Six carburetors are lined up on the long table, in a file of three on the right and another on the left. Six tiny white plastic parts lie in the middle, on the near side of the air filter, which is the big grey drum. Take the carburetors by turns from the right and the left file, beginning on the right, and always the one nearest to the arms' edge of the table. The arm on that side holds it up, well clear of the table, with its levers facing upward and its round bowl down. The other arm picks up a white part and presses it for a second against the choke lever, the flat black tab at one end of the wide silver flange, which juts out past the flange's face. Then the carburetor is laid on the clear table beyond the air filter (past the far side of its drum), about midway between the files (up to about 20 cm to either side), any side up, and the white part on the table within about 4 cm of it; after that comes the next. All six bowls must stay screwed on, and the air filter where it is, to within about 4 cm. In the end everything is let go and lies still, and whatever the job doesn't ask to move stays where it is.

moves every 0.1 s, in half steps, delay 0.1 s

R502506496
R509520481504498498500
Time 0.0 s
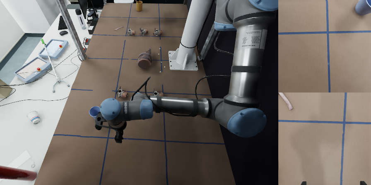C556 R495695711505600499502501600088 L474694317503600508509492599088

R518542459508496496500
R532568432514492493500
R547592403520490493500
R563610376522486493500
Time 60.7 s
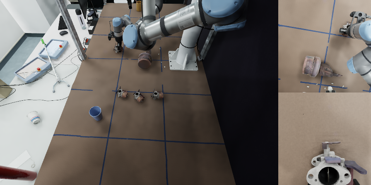C556 R447750557500600500505500600068 L482626519509599505490496599007

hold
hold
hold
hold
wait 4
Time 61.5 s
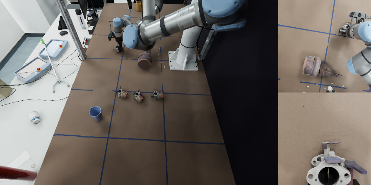C556 R448750556500600500505500600068 L482626519509599505490496599007

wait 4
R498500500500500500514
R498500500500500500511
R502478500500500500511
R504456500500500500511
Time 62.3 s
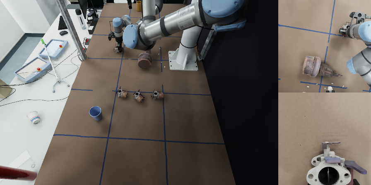C556 R448751557500600500505500600068 L482626519509599505490496599007

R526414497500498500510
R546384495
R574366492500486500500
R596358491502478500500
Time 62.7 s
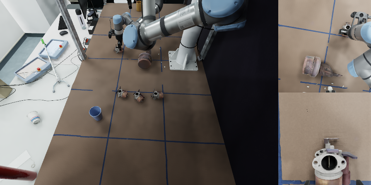C556 R450742556500600500504500600079 L482626519509599505490496599007

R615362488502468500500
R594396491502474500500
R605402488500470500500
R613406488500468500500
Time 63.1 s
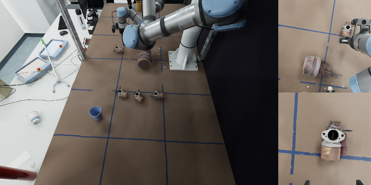C556 R461726555500600500494500600079 L482626519509599505490496599007

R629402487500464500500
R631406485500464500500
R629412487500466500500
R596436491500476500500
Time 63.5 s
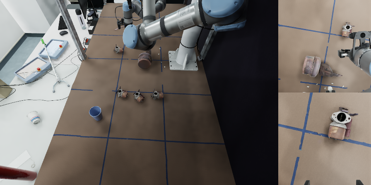C556 R475715553500600500480500598079 L482626519509599505490496599007

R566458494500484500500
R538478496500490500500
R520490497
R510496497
